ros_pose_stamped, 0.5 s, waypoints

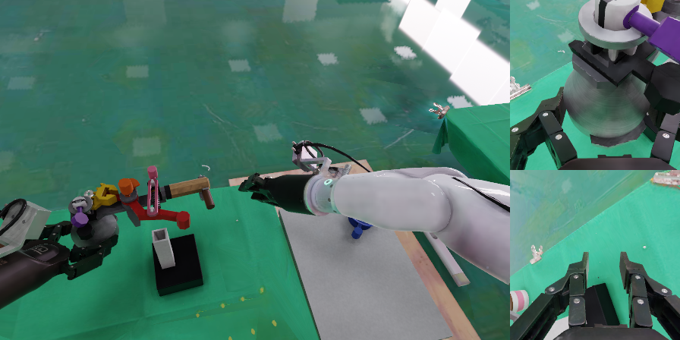R 645 -168 181, 62 36 -70, -28 -73 -62, 34. L 578 147 202, 68 -50 -54, -58 -81 2, 80. Camera 220 -48 763, 63 -19 -75, -20 -98 7
right_pose: {position: {x: 0.6450, y: -0.1682, z: 0.1806}, orientation: {x: -0.889, y: 0.240, z: -0.276, w: 0.275}}
right_gripper: {position: 0.0342}
left_pose: {position: {x: 0.5775, y: 0.1473, z: 0.2021}, orientation: {x: 0.838, y: -0.262, z: 0.453, w: 0.155}}
left_gripper: {position: 0.0799}

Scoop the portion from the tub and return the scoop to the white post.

right_pose: {position: {x: 0.6450, y: -0.1683, z: 0.1805}, orientation: {x: -0.889, y: 0.240, z: -0.276, w: 0.275}}
right_gripper: {position: 0.0338}
left_pose: {position: {x: 0.5691, y: 0.1167, z: 0.1957}, orientation: {x: 0.829, y: -0.284, z: 0.450, w: 0.169}}
left_gripper: {position: 0.0663}
